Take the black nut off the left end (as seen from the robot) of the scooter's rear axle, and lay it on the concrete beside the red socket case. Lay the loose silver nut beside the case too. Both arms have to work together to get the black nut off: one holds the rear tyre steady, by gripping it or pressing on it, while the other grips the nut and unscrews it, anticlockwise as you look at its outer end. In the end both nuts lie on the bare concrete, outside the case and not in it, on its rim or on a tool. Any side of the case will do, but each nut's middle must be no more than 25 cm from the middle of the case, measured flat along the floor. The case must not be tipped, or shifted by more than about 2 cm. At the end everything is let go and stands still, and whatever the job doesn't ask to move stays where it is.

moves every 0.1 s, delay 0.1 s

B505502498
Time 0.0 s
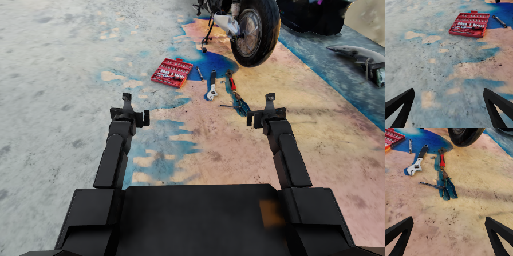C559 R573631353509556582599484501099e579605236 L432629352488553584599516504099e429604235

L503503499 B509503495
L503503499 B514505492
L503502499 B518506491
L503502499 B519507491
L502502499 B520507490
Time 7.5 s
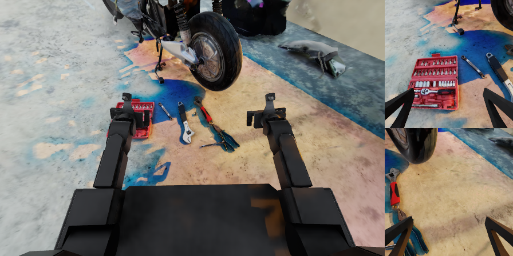C560 R577634349510556582599484500099e582607232 L437632350489553584599516503099e432607232

B520507491
B520507490
B520506490
B520506490
B520506490
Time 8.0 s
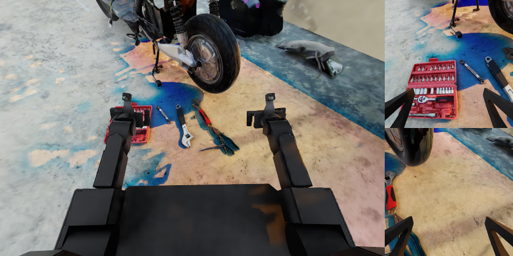C560 R574633348509556582599484500099e579607231 L433632348489553584599516503099e429607230

B519506490
B519506491
B519506491
B520506491
B520505490
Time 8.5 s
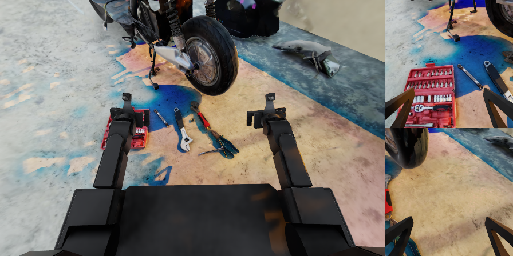C560 R577633347509556582599484500099e582607230 L436632348489553584599516503099e432607230

B520505490
B520505490
B520506490
B520506490
B520506490
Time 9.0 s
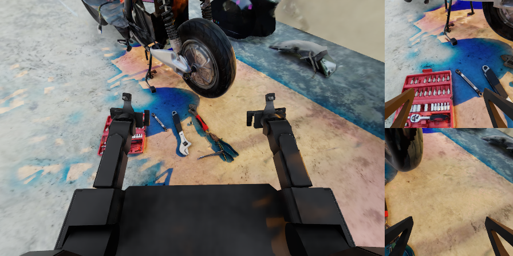C559 R576635349510556582599484499099e581608233 L436633351489553584599516503099e431608233

B520506491
B520506491
B520506491
B520506491
B520506490
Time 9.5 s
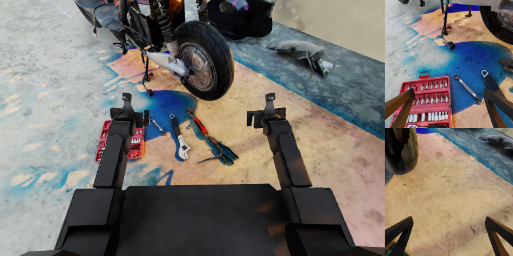C561 R578635346510556582599484499099e582609229 L437634347490553584599516502099e432609230

B519505490
B519505490
B519505490
B520506491
B520506491
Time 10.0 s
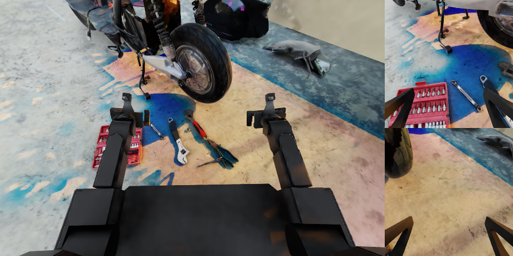C560 R576630351509556582599484501099e582603234 L436628350488553584599516504099e432603233

B520506490
B520506490
B520506490
B520506491
B520506491
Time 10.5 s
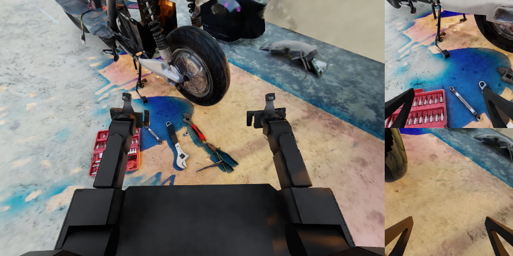C560 R574630350510556582599484499099e579604233 L434629351489553584599516502099e429604234

B520506491
B520506490
B520506490
B519506490
B519506490
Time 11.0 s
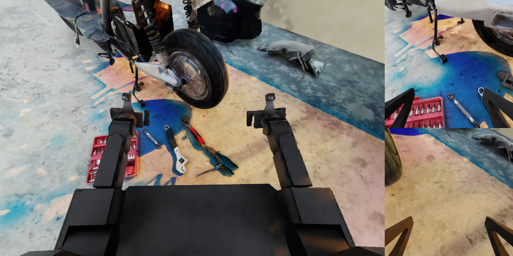C560 R576633349510556582599484500099e581607232 L436631349489553584599516503099e431607232

B519506491
B520505490
B520505491
B520505490
B520506490
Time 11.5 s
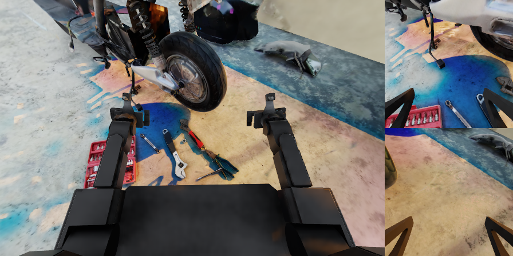C560 R573632350509556582599484500099e578605233 L433630351489553584599516503099e429605233

B520506490
B520506490
B520506490
B520506490
B520506491
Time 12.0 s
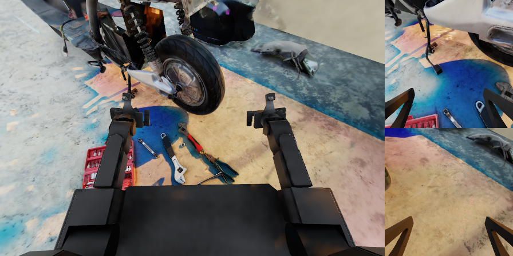C560 R578633349509556582599484500099e584607232 L438632349489553584599516503099e434607231

B520506491
B520506491
B515504493
B510503496
B505502498
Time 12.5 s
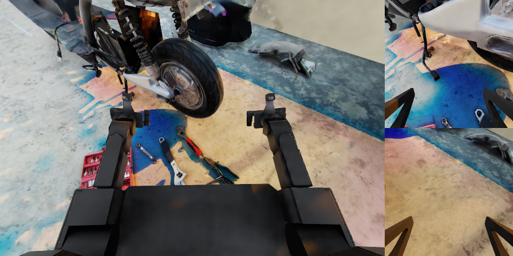C560 R573632348509556582599484500099e579605231 L433630348489553584599516503099e429605230

hold
hold
hold
R494494501500496501460 L504501501503504501460
R488489502500491502460 L507502501506508502460
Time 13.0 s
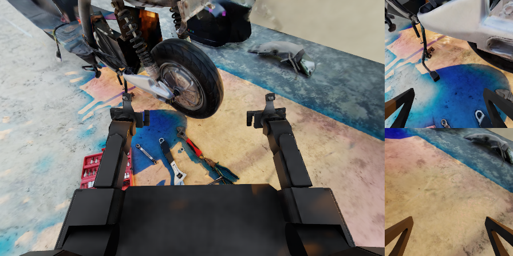C560 R573632348508556582599484501092e580605231 L434629348489552585599516503092e429605230

R485479505501487502460 L509508498507511503460
R485473507501484502464 L507514495507513504470
R482469509502482502480 L507519494506514504485
R481469509503483502495 L508518496507514504500
R480473508502483502500 L508517497508514504500
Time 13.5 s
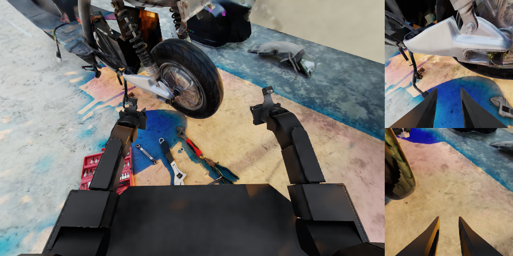C560 R563624349482557580596492527026e586602234 L441628350508533594596522484033e424603229

R478475508501483502500 L508517498507515505500
R479475510502483502500 L508516500507514506500
R479477510501483502500 L507511504509514506500
R479482510500483502500 L510508507510514504500
R478485511500483502500 L509510507509514505500
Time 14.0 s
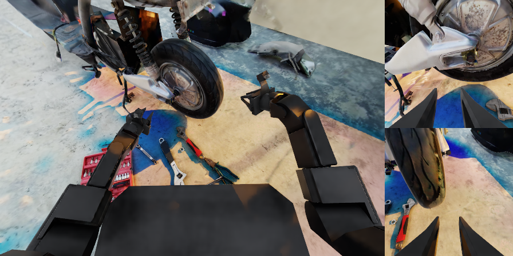C560 R548610352453553571582497557027e592598245 L449631350533515593587533464033e417600233

R476489513499484501500 L510512507508513505500
R477492514499487501500 L508511508507511505500
R484496511499491501500 L503510507504508504500
R487503509498494501500 L502509509502505503500
R485506508498496501500 L502507509502504504500
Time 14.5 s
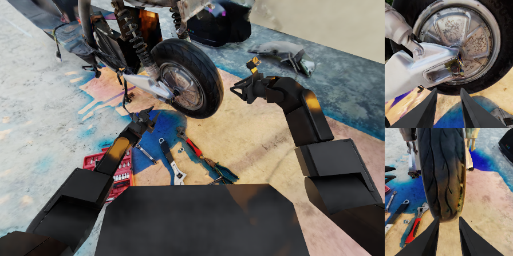C560 R537604357436551557566499575027e593592259 L457633353552503586576544452033e416598243

R486505508499497501500 L504506509502503503500
R483503506500496501500 L505503508502503501500
R485504505499497501500 L504505507501503501500
R488503505499498501500 L506504506
R488502504499497501500 L508503506500502501500
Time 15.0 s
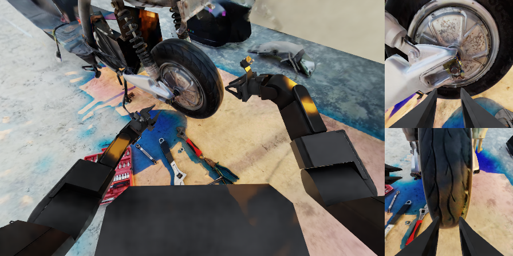C560 R532606360433551554563501578027e592590263 L457635356556501583572549450033e416596249

R488503504 L510502504501503501500
R488502505500498501500 L509502506
R489502503 L508502505501501500500
R492502502 L507502503
R493501501 L506503502
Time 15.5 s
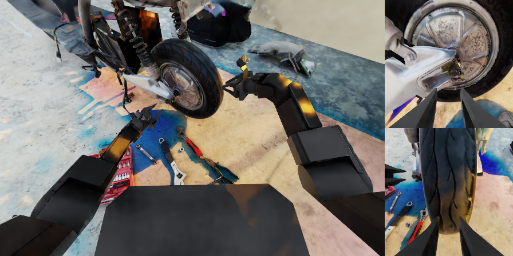C560 R529606362431550552561501579027e590590266 L459635357558500581570550450033e417595252

R494501501 L504502502
R494500501 L505501502
R494500501 L505500502
R494500500 L506500502
R496501500 L504500502
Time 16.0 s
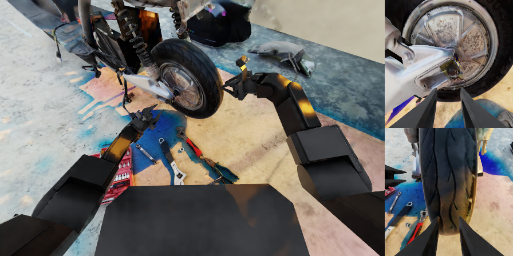C560 R529606362431550552560501580027e590590267 L460636357558500581570550449033e417595253

R498501500 L502500501
hold
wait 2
R498501502 L502500502
R496503504 L505500503
R497502503 L505499503
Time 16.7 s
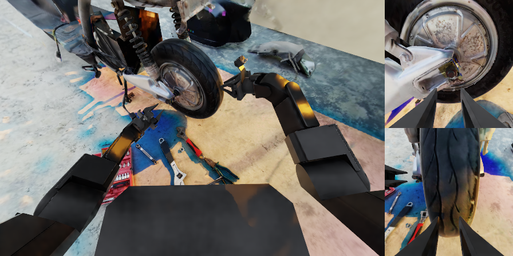C560 R528607362431550552560501580027e589590267 L461636358559500581570550449033e418595254

R497503503 L506498504
R498504504 L505499504
R497503503 L504499504
R497503503 L505499504
R497504504 L505499504500499500500
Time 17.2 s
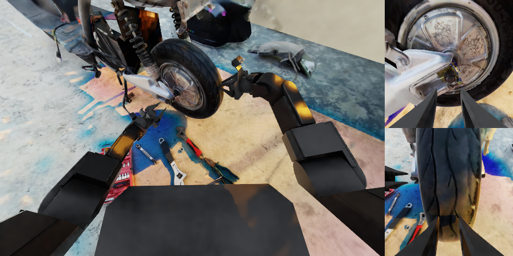C560 R526608364430550552560501580027e588589269 L463635360559500581570550449033e419595255

R497503503 L504499503
R497502503 L506498503
R497504504 L506498504
R496504503 L504498504
R500500500500500500500 L500500500
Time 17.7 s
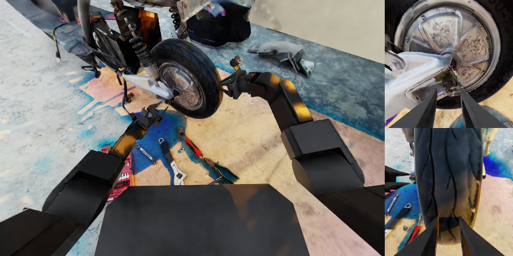C560 R525609365430550551559500581028e587588270 L465635361558500581570550450033e421595256

R500500500 L500500500
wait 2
R498501502
R496503503
R496504504
R496504503
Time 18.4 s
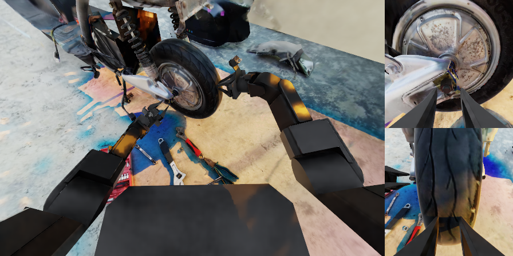C560 R524609365429549551558500581028e587588271 L465635362558500581570550450033e421595257

R497504503
R497503503
R497503503
R497504503
R497503503
R497503503
R497503503
R497503503 L499500503499499500500
R497503503 L500499506499498501500
R497503503 L500498506
R497503503 L504496508
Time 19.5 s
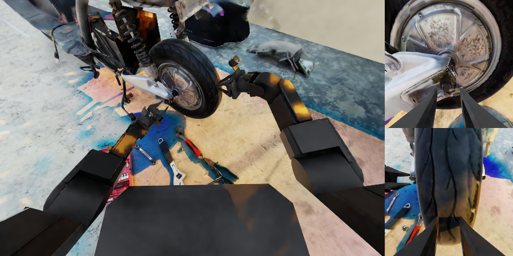C560 R524609365429549551558500581028e587588271 L465636362557502582570550450033e421595257

R497503503 L506496509
R497503503 L509495510
R497503503 L509496507
R497503503 L507497504
R497504503 L505498502
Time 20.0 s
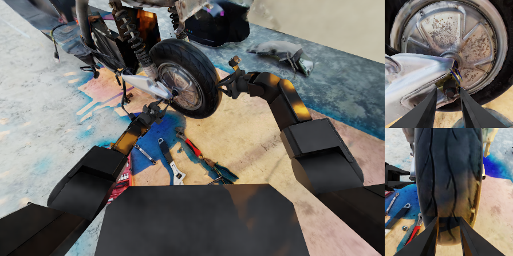C560 R524609365429549551558500581028e587588271 L465635365556502583571550451033e423595260

R497503503 L505498501
R497503503 L505497501
R497503503 L504497501
R497503503 L503497502
R497504503 L502497502
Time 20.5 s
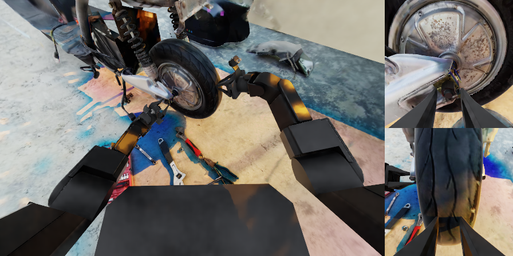C560 R524609365429549551558500581028e587588271 L466635365556502583571550450033e423595260

R497503503 L501498501
R497504503
R497503503
R497503503
R497503503 L500501499500499500466
R497503503 L500501499500499500466
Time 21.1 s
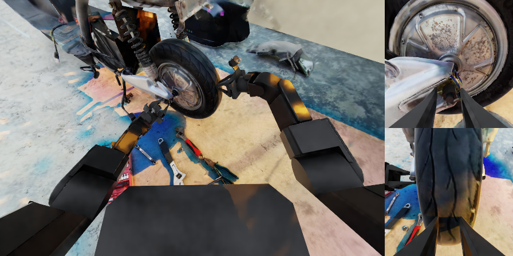C560 R524609365429549551558500581028e587588271 L466635365557501582571550451026e423594260

R497504503 L500501499500500499481
R497504503 L500501499500500499483
R497503503 L499500500500499499483
R497503503 L500501499500500499483
R497503503 L501501499497500496490
R497503503 L500500500494500492490
R497503503 L500500500490499486490
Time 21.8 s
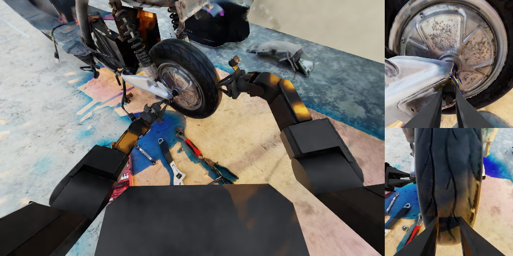C560 R524609365429549551558500581028e587588271 L467635365556501583573547450018e424595260

R497503503 L500500500487499482490
R497503503 L499500500487499481490
R497503503 L499501500487500481490
R497504503 L498501500487500482490
R497503503 L498501500486499482490
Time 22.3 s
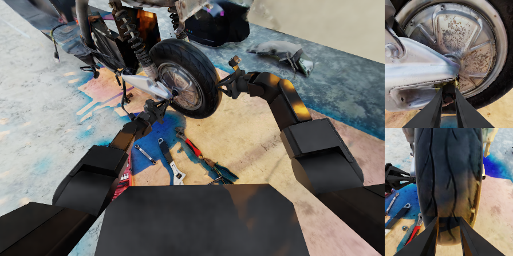C560 R524609365429549551558500581028e587588271 L467635365557501582582508443018e425595260

R497504503 L498501501486499481490
R497503503 L498501501487499481490
R497503503 L497501501487499482490
R497503503 L497501501486499482490
R497503503 L496501501486499481490
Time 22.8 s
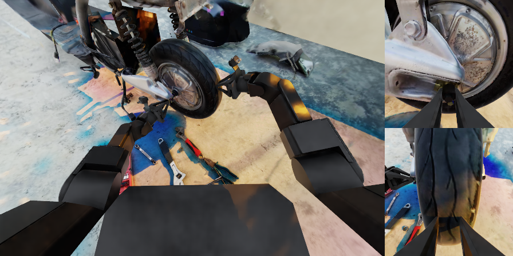C560 R524609365429549551558500581028e587588271 L467635365557502582577465447018e428596261

R497504503 L496502501487498481490
R497503503 L496502501487498482490
R497503503 L495502501486498482490
R497504503 L496502501486498481490
R497503503 L496502500486498481490
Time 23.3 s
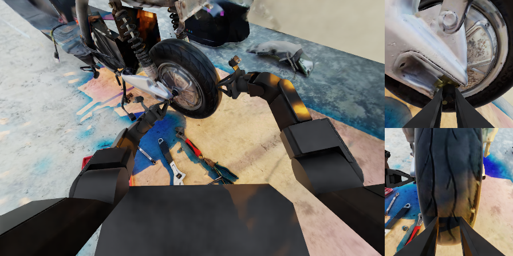C560 R524609365429549551558500581028e587588271 L467634364558502582558429461018e433598260

R497503503 L495502500486498482490
R497503503 L496502501486497481490
R497503503 L496501502486497481490
R497503503 L496502501486497482490
R497504503 L496503501489498486490
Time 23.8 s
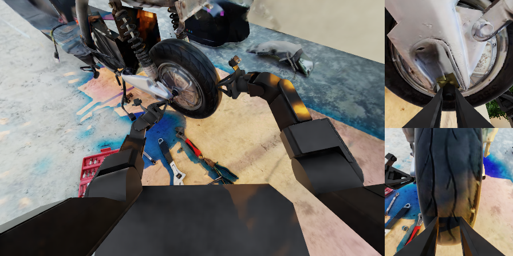C560 R524609365429549551558500581028e587588271 L467634364558501581528406481017e441600258

R497503503 L496503501491498489490
R497503503 L496503501494498495490
R497504503 L496503501498498499490
R497504503 L496503501
R497503503 L495504501
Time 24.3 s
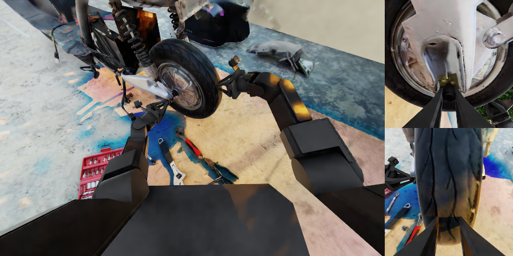C560 R524609365429549551558500581028e587588271 L467634364558501582516402490017e445602256

R497503503 L495504501
R497503503 L495504501
R497503503 L495504501
R497503503 L495503501
R497503503 L494503498
R497504503 L491503496
R497503503 L487503491
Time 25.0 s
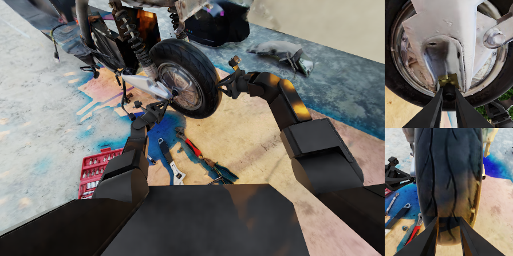C560 R524609365429549551558500581028e587588271 L467634364558501581516402490017e445602255

R497503503 L484502486
R500501501 L480503480499501505490
R503499498 L480503478499506511490
R511493493 L480499479501509516490
R518487487 L474498480501510518490
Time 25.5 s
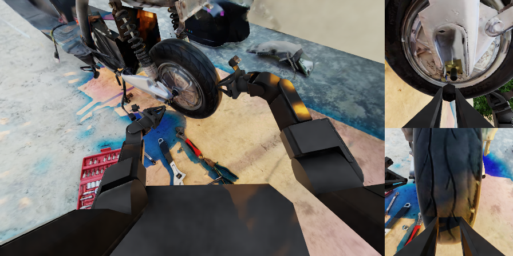C560 R524609365430550550558501581028e587588270 L464636356563508577521403493017e444604249

R524485484501501500540 L473500479501511518490
R533485485502502499540 L477503478500511518490
R533483486502501499540 L480506478499511518490
R530483485501501499538 L481505478500512518490
R527486488501501499526 L480506478500512517490
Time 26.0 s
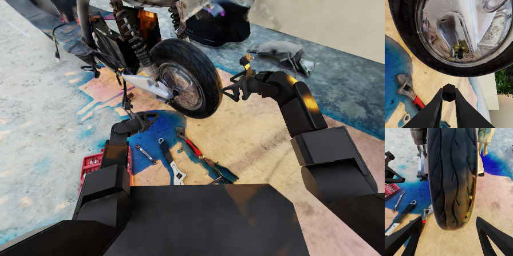C560 R531602358429550550558502581082e593589265 L457638346572530563546412489017e434604243

R524489489502501500511 L479507479499512518490
R517494494 L481509478499512518490
R512497496 L483507479499512517490
R509498498 L483509479499512517490
R509498498 L483509479500512517490
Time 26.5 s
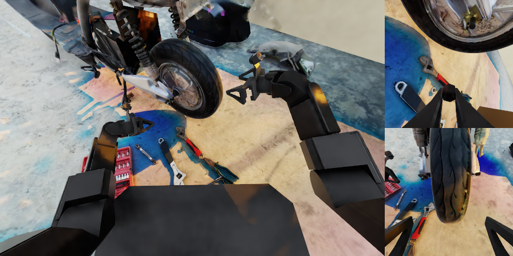C560 R536599356429549550558502581099e597589261 L451643337572552546566427479017e424602240

R509499498 L483510478499512518490
R509498498 L483510478498512517490
R508499499 L484509480499513517490e477491495
R505499499 L483510480499513517490
L484511478498513517490
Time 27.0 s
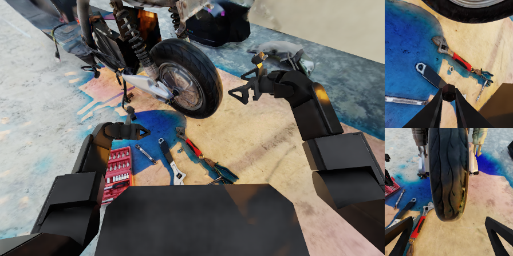C560 R538599355429549551559501581099e597589261 L446648328562572530578447466017e417600238

L485512478498512517490
L487512479499513517490
L485512479499513517490
L484513479498513516490
L484515478498513516490
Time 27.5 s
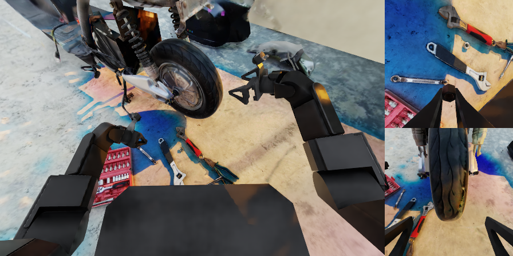C560 R538599355429549551559501581099e598589260 L442655319543589516581469451017e412597237

L485518478498512517490
L486519477497512516490
L487522477497513515490
L484525479498513517490
L485530479497511515490
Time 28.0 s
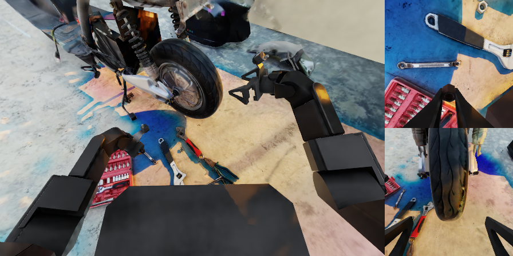C560 R539599355429549551559501581099e598589260 L437665311518598507575490435017e409596237

L487535479496509512490
L486534481496507510490
L491531487497504506490
L493528493498503504490
L495523497498502503490
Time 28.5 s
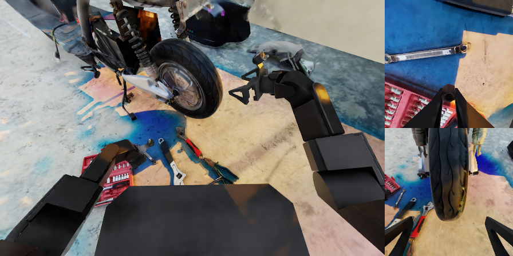C560 R539599355429549551559501581099e598589260 L432681304502600502567501426017e409595239

L500514499
L502512499
L500512500
L500511500
L500508500
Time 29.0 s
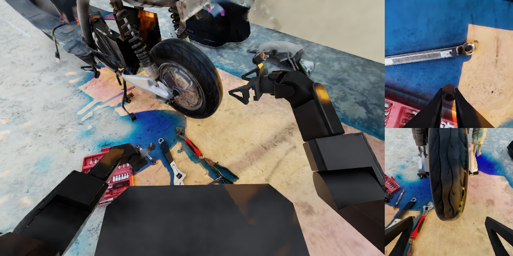C560 R539599355429549551559501581099e598589260 L432689303500600502567501426017e411596243

L500507500
L500507501
L501507501
L501506501
L501505501
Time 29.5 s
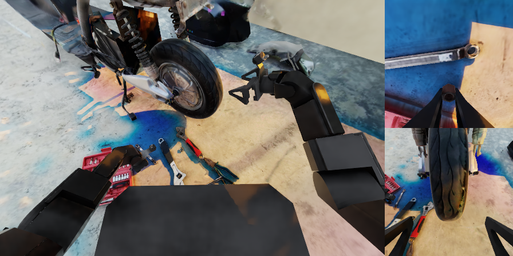C560 R539599355429549551559501581099e598589260 L431692303500600501567501426017e413596245

L500503501
L501501502
L501499502
L501499502
L501499503
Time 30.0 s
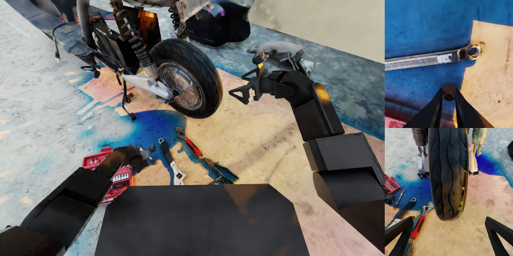C560 R539599355429549551559501581099e598589260 L431694303500600501567501426017e413596247

L501499502
L501499502
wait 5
L500501500
L500503500
L500503500500500500518
L499502499499500500518
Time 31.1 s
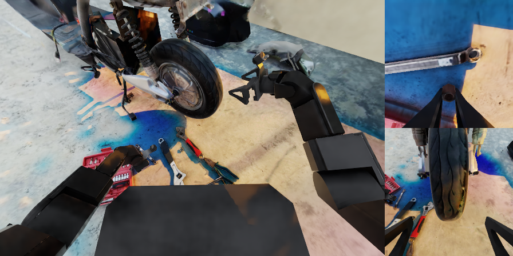C560 R539599355429549551559501581099e598589260 L432694304500600501566501425018e414595247

L499501499499500500516
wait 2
L500501498
hold
L500494499
L500487498
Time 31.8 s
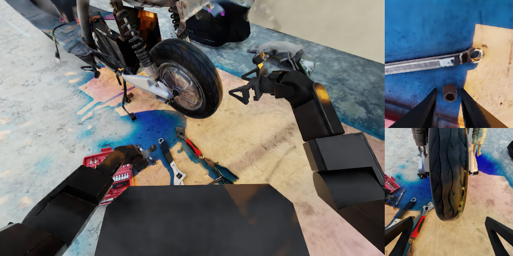C560 R539599355429549551559501581100e598589260 L431694303499600500566501425034e414595248

L508476505503499498515
L512471505503498498515
L518479507504497498508
L524487512505496497500
L528492510503496496500
